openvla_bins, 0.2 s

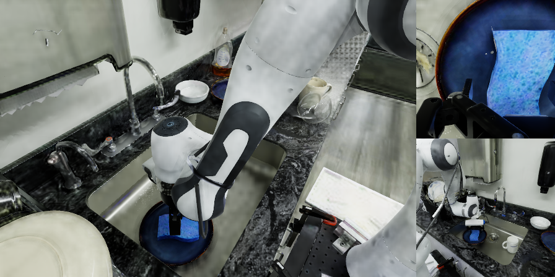R -88 232 706, -6 75 65, 5 66 -75, 87. Camera 693, 5 -76 -65

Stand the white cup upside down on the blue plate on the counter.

137 110 141 129 116 120 255
